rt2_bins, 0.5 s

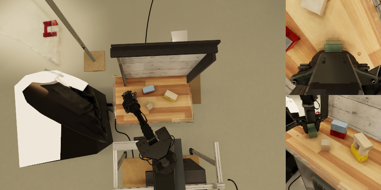R 278 138 25, -1 -2 -100, -84 54 0, 31. Camera 172 86 910, 16 -1 -99, -5 -100 0

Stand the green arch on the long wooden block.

0 127 128 137 126 130 128 156
